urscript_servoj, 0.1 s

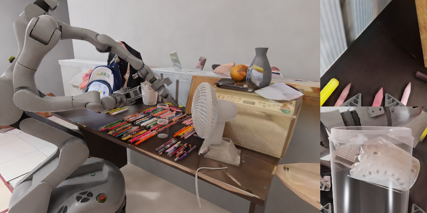R joints -82 6 15 -124 51 -57 30, 420 -21 138, 69 72 -10, 22 -34 -91, 83. L joints -34 0 140 -41 -126 11 -3, 752 -56 27, 56 -39 -73, -57 -82 0, 22. Camera 2 -1239 469, 44 85 -31, 89 -46 0
servoj([-1.4300, 0.0986, 0.2571, -2.1717, 0.8914, -1.0005, 0.5255]) # right
rq_move(80) # right
servoj([-0.5891, 0.0022, 2.4511, -0.7233, -2.1963, 0.1859, -0.0482]) # left
rq_move(209) # left

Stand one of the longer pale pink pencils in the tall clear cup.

rq_move(91) # right
servoj([-0.5487, -0.0168, 2.4543, -0.6616, -2.1885, 0.1766, -0.0793]) # left
rq_move(208) # left
